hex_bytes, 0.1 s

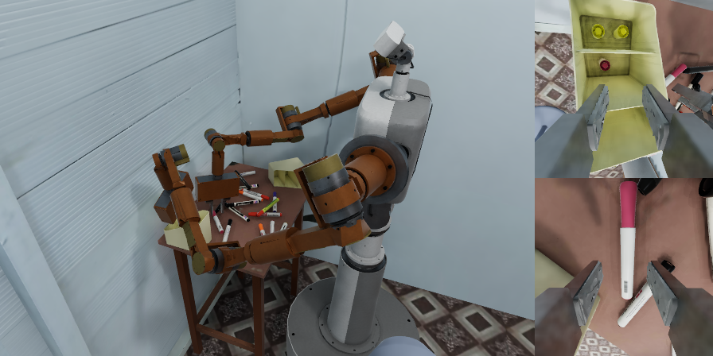R -194 905 1104, -9 99 -4, 93 10 37, 32. L -290 835 991, 10 96 27, 32 -29 90, 24. Camera 971, 0 56 83, 100 0 0

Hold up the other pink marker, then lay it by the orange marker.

7F7805808800800800A00800800800800800800BC3
